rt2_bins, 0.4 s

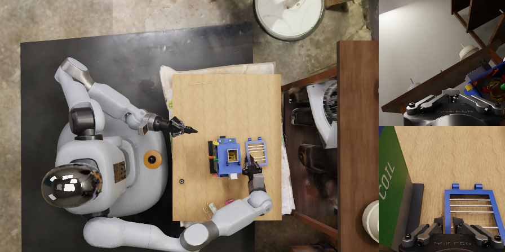R 655 -32 38, 2 62 -78, 100 -3 0, 17. L 410 116 262, 86 -29 43, -4 -86 -50, 0. Camera 343 132 1992, 2 1 -100, 99 -12 2

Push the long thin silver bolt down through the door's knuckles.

0 128 127 128 128 129 129 255 128 128 128 128 128 128 255
